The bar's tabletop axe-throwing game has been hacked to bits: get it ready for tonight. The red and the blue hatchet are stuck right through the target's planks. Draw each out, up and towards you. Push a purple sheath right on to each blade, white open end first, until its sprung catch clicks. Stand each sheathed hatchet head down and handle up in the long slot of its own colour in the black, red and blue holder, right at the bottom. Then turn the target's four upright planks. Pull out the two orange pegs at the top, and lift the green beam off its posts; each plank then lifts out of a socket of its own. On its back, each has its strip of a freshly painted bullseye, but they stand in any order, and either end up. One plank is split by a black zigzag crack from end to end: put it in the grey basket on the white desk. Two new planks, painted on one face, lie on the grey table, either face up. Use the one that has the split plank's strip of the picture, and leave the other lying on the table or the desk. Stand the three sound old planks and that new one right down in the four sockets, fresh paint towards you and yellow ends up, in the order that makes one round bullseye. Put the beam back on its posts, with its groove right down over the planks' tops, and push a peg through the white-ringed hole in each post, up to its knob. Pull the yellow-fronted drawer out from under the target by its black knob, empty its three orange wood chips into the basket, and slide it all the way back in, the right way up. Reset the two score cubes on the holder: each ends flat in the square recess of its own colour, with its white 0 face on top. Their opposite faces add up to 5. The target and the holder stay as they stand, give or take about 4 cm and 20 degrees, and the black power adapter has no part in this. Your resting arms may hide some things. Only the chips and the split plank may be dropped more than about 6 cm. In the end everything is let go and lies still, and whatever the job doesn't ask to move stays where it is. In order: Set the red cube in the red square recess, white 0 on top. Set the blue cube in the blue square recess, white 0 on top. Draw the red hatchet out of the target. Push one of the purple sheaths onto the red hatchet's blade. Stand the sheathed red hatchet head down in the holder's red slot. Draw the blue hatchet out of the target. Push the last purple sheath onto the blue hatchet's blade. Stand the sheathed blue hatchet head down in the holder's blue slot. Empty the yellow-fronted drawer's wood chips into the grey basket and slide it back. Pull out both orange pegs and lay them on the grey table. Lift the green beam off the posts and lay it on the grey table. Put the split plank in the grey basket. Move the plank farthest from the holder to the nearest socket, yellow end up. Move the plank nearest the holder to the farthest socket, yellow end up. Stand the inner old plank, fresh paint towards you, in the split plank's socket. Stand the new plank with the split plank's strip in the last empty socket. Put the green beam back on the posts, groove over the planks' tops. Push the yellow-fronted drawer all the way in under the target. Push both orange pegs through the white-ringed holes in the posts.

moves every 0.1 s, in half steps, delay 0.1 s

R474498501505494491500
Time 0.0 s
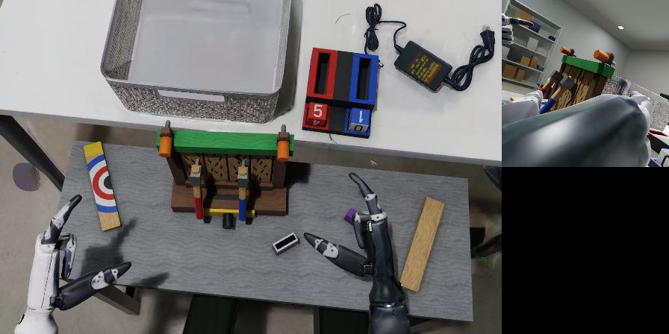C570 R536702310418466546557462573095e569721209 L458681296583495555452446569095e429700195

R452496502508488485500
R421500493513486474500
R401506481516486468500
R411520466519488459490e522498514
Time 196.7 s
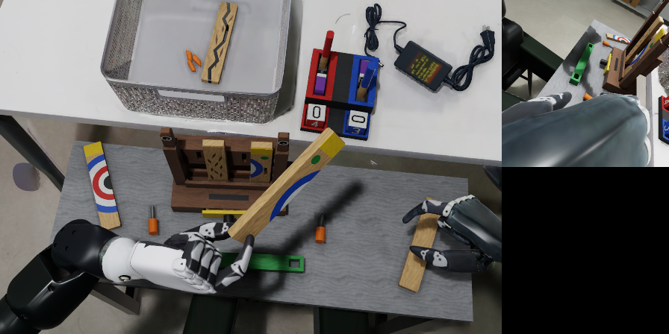C570 R563694295410541484470470590033e626693224 L508663290582482554548471417011e415685250

R480390500475456529500 L520500516535500524496
R482390532472466536500 L515504522529498521496
R476390555469474542500 L513504521526498519496
R462394573461480547500 L509506511520500514496
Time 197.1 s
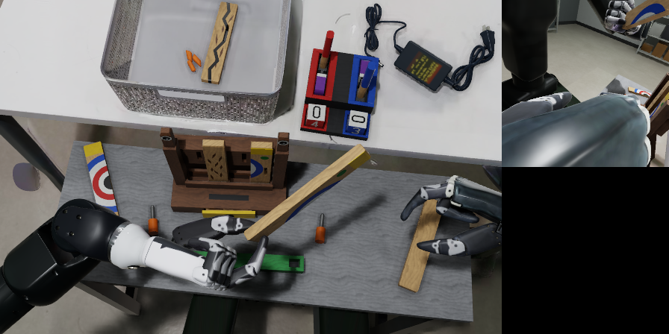C570 R560674297412510454453480586033e625686241 L511664292585482549549498413011e414678258

R449396579459482547500e448466609 L506504503515502510496e492472521
R440406573462486541500e453462596 L502504504507500505496e490476515
R442414569468490532500 L499502506
R451434544480494520500 L499502506
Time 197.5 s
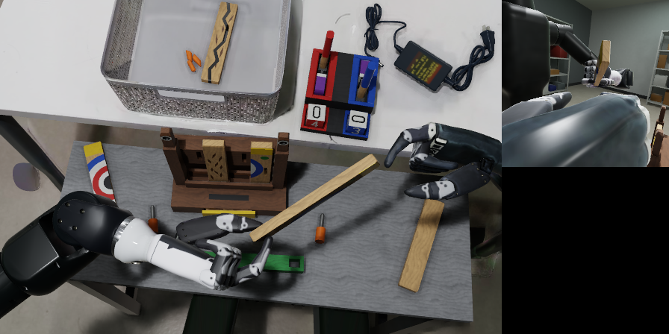C570 R551658310419470449449492585033e617682256 L512665291587483546548505412011e413675261

R456456519489496511500 L501502506
R476476505495498505500e502480514 L501502506
R490492503e511482505 L501502506
R502496504 L500500504
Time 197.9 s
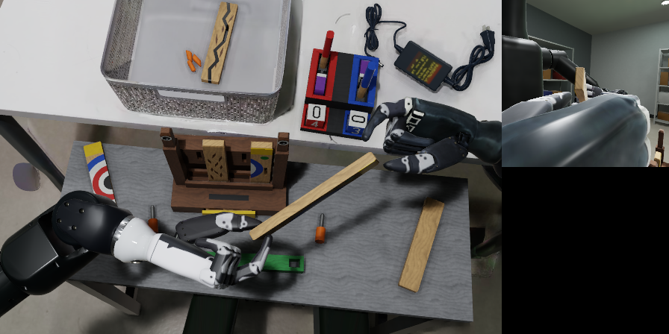C570 R544654312423463448446495584033e614679262 L512665292587483547548505413011e413674261

R507492505
R505496505
R503496506
R502498504
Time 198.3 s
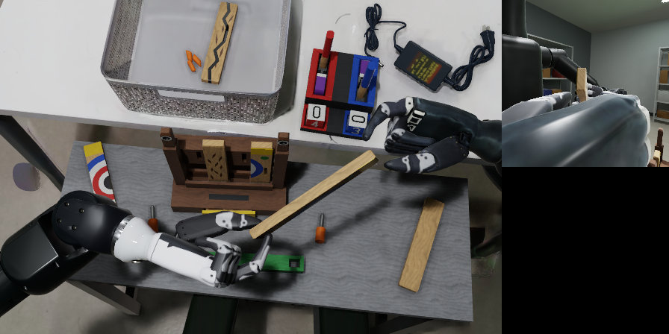C570 R545653312422464449447494585033e614678262 L512665292587483547549505413011e413674261

hold
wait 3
R499506494498502502500
R499512490495504505500
R492508485494502503500
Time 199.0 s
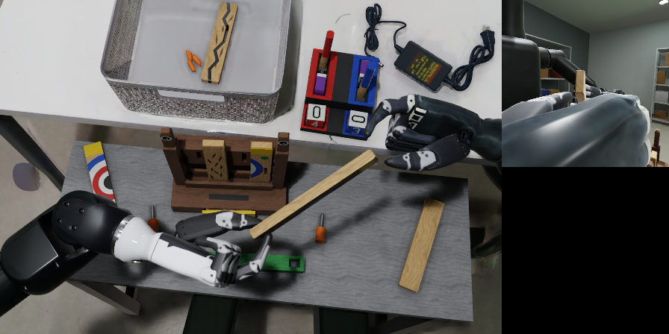C570 R545652312422462450449493586033e615678262 L512665292586483547549505413011e413674261

R488504487e521488489
R486498487e524476495
R493496493
R498490496
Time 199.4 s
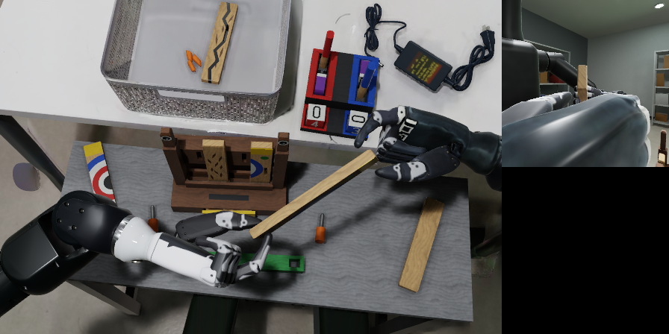C570 R543653310422460452449496586033e617678260 L512665292586483547549505413011e413674261

R493494493
R489494493e514480500
R491496493e516476502
R500496498
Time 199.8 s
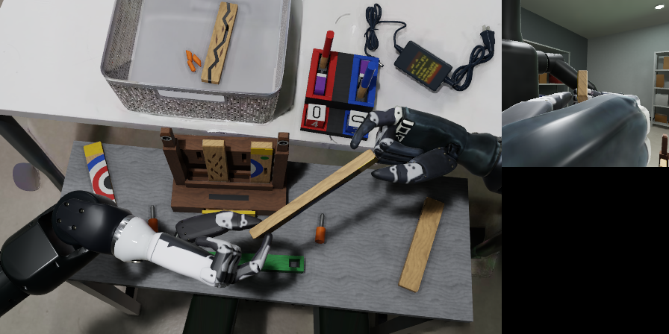C570 R540653309422460452449496586033e619676260 L512665292586483547549505413011e413674261

R504494504
hold
Re506490499
R500502498502500500467e508488499
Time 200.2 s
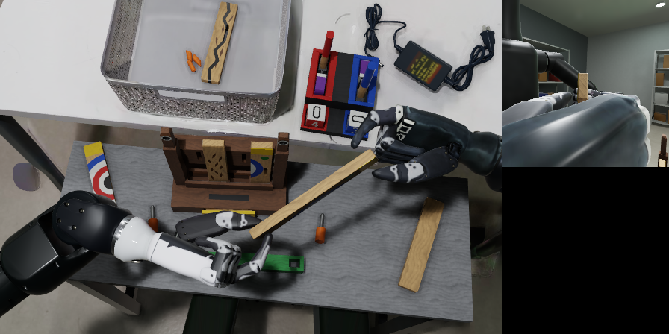C570 R541652309422461451449495586033e620674260 L512665292586483547549505413011e413674261

R502500500502502500467
R502498500500500500494
R500500500500500500494
R500498500500500502494
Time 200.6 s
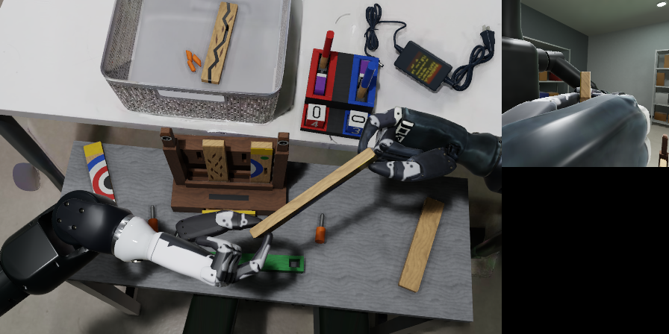C570 R541652309422461451449495586012e621673260 L512665292586483547549505413011e413674261

hold
L500502500500500500525
L500500500500500500525
L498500500500500500512
hold
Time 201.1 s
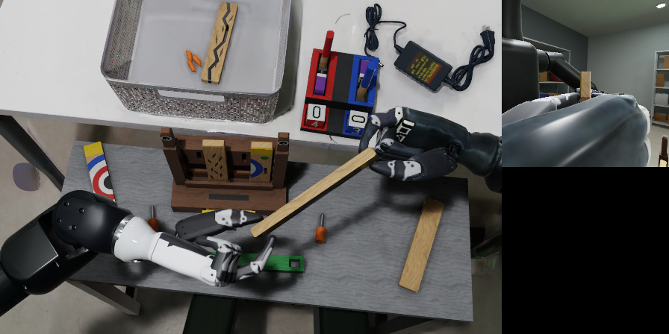C570 R541651309422461451449495586012e621672260 L512665292586483547549505413023e412674261

Re508484501 L479504488
Re510482501 L459508477
R479498507499500494494 L446516472494498501500
R455494513497500494494 L445520474488496499500
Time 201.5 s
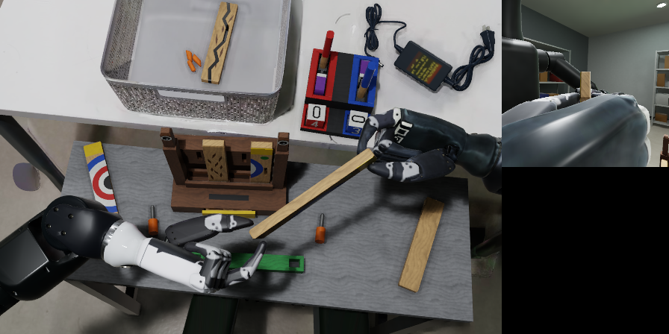C570 R540651310421461452450495586012e620670262 L506665290586483548549505413023e408673256

R417510516498504482494 L437524475484494498500
R389524517498508470494 L430528472477492497500
R383532514507512459494 L411532466465484494500
R385536514514514450494e457424563 L397534460457478491500
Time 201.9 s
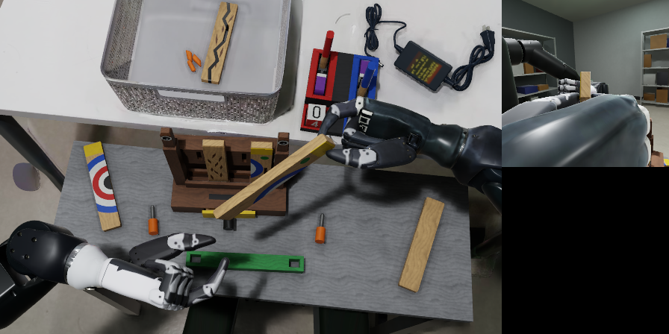C570 R524658316410479462460506591012e615665269 L493669285582487556554489417023e400671243

R398528510514512452494e457414561 L393538466448470488500
R414510508517508458494 L396536474444462484500e468488361
R423502509516508464494 L416532492446458482500e489508372
R422510505512506466494e436380552 L432532508447456478500
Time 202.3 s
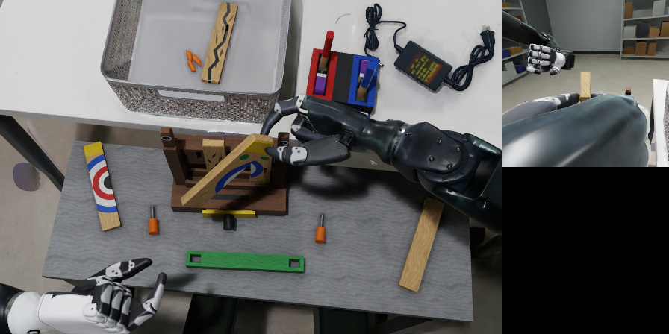C570 R508666320404511473474510596012e606651278 L474673282565501576568456442023e393669222

R426510505512506466494 L453532530451456474500
R428504506512508466494 L465530546454454471500
R430516500510508465494e397386530 L477526565458456467500e554576459
R431526498512508462494 L487520580462456464500e570594478
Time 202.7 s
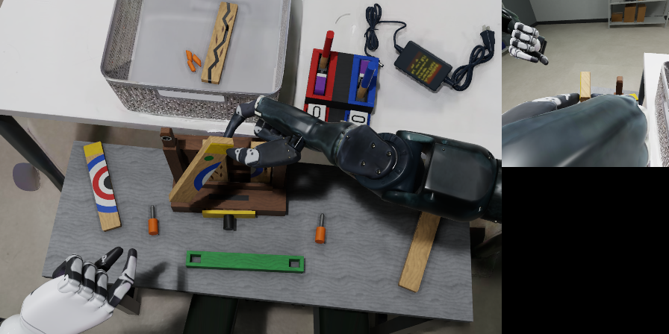C570 R497673321408535482485513598012e592633285 L466679292540519589569430484023e397675211

R439524499514508464494 L491520592461456460500
R447528496512508466494 L493522595461460458500
R459534497510508469494 L484522588463466458500e576572527
R466530500513508470494e394446490 L473524580463466456500e575566523
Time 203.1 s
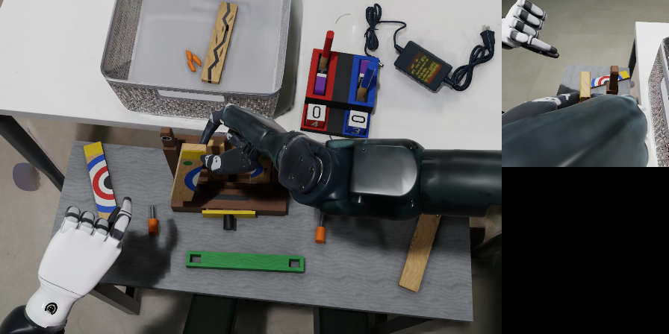C570 R489679322417555492496509600012e573619287 L462685310521539590547416526023e409689211

R474530503513508472494e400454486 L448546552457466457500
R477528507515506474494 L431558528455470459500
R481518510512504480494 L426560505462474470500
R491518513505504487494e442480485 L432558488469480479500e526514465
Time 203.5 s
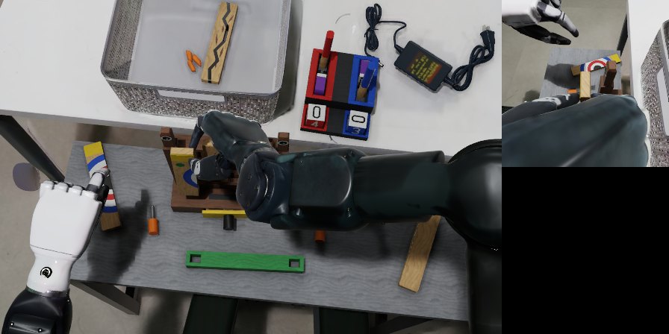C570 R485684324426567501502501600012e558613286 L451694318517559579515419557023e417696211

R499514510503502492494e458476485 L457544481478488486500e530516466
R499500506 L476528483487492489500
R500496504 L493514491493498495500
R506502503 L498504496
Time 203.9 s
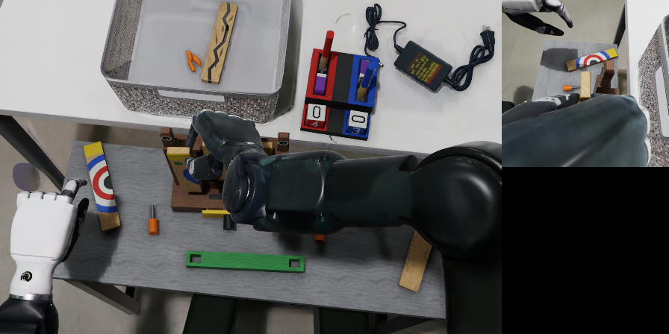C570 R485685325429570502503499600012e552611284 L444700316516566573505425566023e420698208

R509504505
R509504505e493492495
R504502504e493492495 L502502498
L502502498
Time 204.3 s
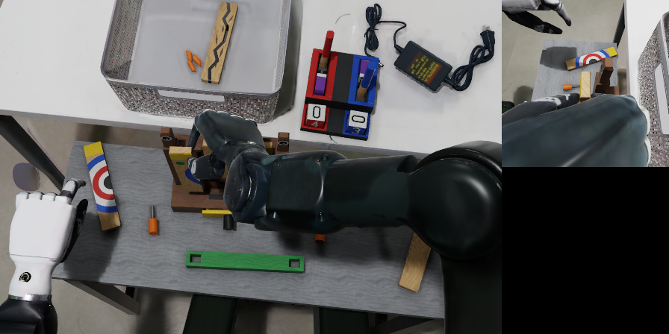C570 R486685325429571503504499600012e551610284 L444700316516566573505426567023e420698207

hold
hold
hold
hold
hold
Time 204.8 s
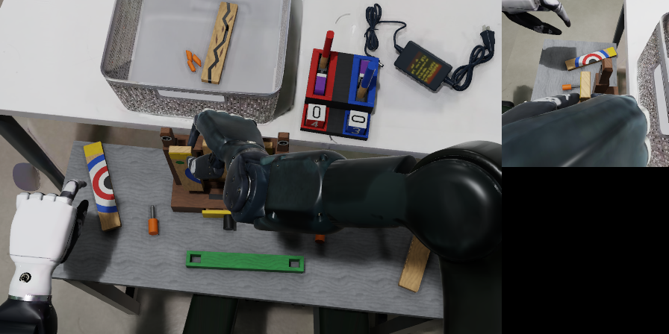C570 R485685325429571503503499600012e551610283 L444701316517567573505426567024e420698207

hold
R504502502
R508504503502498500494
R508502515
R505500524e479486490
R505498526e470482485
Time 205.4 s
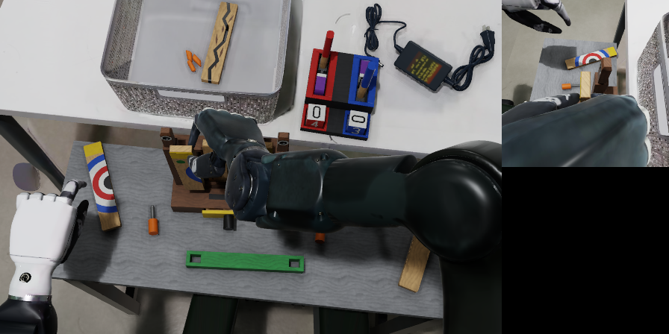C570 R487686328429570502503500600012e550609283 L444701316517567573505426567024e420698207

R498494520
R490490515
R498496514
R503506506e475492489
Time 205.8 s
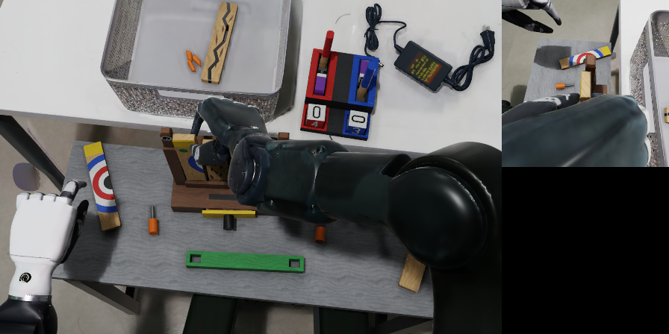C570 R486685331429570503503499600012e547608281 L444701316517567573505426567024e420698207

R502514500e473494489
R495514495
R496508496
R500506500
